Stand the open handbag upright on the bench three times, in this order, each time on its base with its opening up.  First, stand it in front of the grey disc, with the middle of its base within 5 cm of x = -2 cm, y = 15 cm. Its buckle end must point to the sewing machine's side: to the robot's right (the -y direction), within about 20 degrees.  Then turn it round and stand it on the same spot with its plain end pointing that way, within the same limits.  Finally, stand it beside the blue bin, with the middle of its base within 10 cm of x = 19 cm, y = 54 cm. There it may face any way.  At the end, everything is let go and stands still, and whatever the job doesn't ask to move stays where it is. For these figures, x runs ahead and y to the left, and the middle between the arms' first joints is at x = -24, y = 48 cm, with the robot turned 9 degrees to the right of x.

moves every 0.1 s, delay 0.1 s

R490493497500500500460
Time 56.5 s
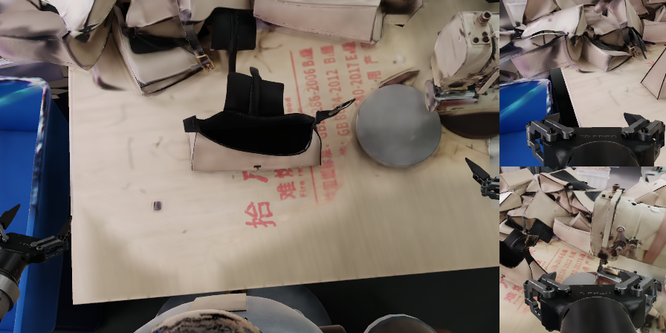C576 R592736320460555573587497550102e608704176 L399780296516562577598501479102e411727149

R480486495500500500460
R472480493501500500460e494482490
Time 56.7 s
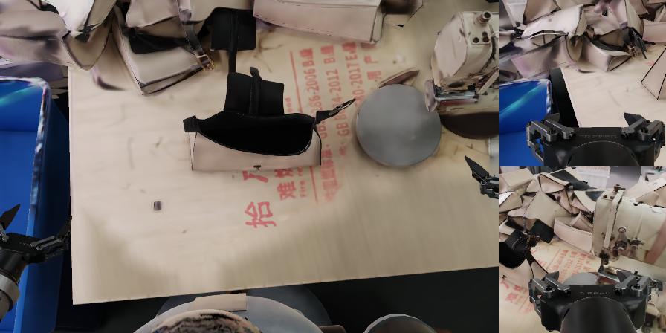C576 R588734319460555573587497550075e607703175 L399780296516562577598501479102e411727149

R470479493501500500477e494476488
R482490493499499499489
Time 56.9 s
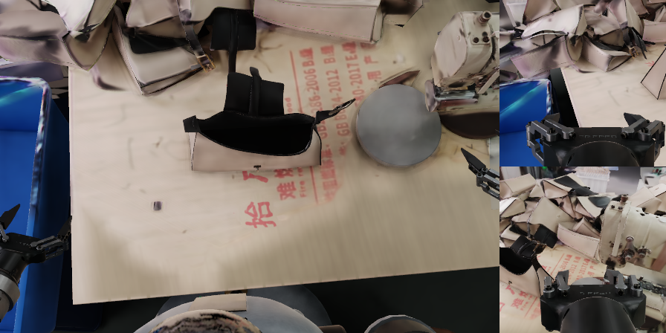C576 R582729318460554574587497549056e606700173 L399780296516562577598501479102e411727149

R493497497
hold
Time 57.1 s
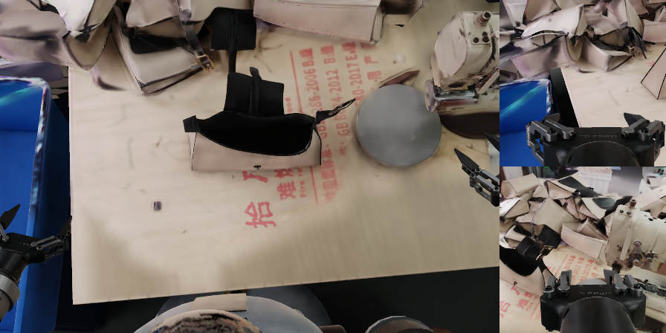C576 R581729317460555573587497550052e606698172 L399780296516562577598501479102e411727149

hold
hold
